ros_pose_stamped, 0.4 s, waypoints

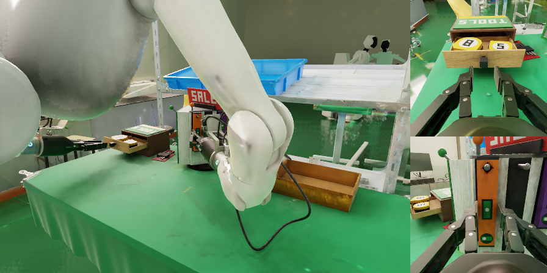R 383 -18 152, 66 74 8, 75 -66 -1, 28. L 255 350 83, 97 -8 -24, -9 -100 -1, 33. Camera -435 -534 422, 82 49 -28, 51 -86 0
right_pose: {position: {x: 0.3832, y: -0.0175, z: 0.1518}, orientation: {x: -0.621, y: -0.276, z: -0.668, w: 0.302}}
right_gripper: {position: 0.0279}
left_pose: {position: {x: 0.2546, y: 0.3499, z: 0.0835}, orientation: {x: 0.786, y: -0.038, z: 0.617, w: 0.023}}
left_gripper: {position: 0.0326}

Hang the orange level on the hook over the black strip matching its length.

right_pose: {position: {x: 0.3834, y: -0.0166, z: 0.1510}, orientation: {x: -0.621, y: -0.278, z: -0.667, w: 0.305}}
right_gripper: {position: 0.0408}
left_pose: {position: {x: 0.2547, y: 0.3500, z: 0.0836}, orientation: {x: 0.786, y: -0.038, z: 0.617, w: 0.023}}
left_gripper: {position: 0.0338}
